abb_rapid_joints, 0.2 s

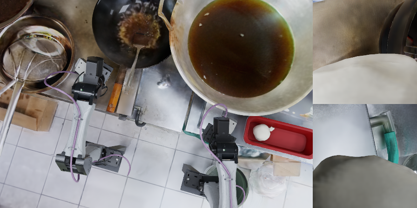R joints 15 68 62 -70 8 28, 227 -225 187, 27 -8 -96, -25 -97 1, 74. L joints 6 83 83 -62 -7 -65, 341 311 252, 46 15 -88, 86 -33 39, 74. Camera 140 18 1384, 12 3 -99, 26 -96 0
T_ROB_R: MoveAbsJ [15.1,67.6,61.9,-70.2,8.3,28.1], vmax, fine, tool0;
T_ROB_R: g_MoveTo 73.8;
T_ROB_L: MoveAbsJ [5.7,82.8,82.8,-62.0,-6.5,-65.5], vmax, fine, tool0;
T_ROB_L: g_MoveTo 74.4;

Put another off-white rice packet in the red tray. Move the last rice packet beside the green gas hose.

T_ROB_R: MoveAbsJ [7.5,66.4,61.3,-71.4,6.3,18.9], vmax, fine, tool0;
T_ROB_R: g_MoveTo 71.8;
T_ROB_L: MoveAbsJ [3.3,81.2,85.6,-59.8,-9.4,-68.4], vmax, fine, tool0;
T_ROB_L: g_MoveTo 72.8;
